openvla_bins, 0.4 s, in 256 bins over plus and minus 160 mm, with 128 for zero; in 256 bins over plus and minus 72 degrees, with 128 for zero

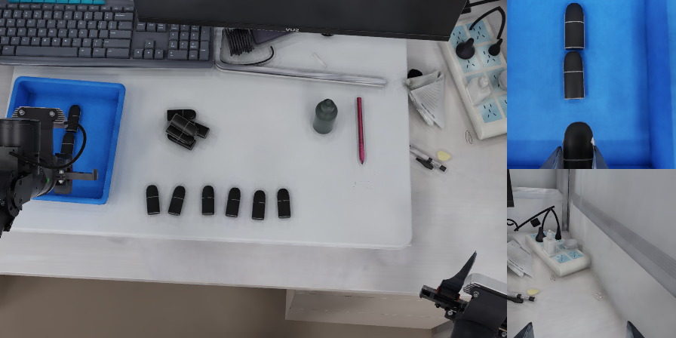R 357 147 1007, 41 -82 41, 91 34 -23, 57. L -321 -2 1093, 3 -14 99, 100 6 -2, 19. Camera 1110, 0 -34 -94

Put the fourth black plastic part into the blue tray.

128 128 128 128 128 128 163 99 125 146 128 128 128 40
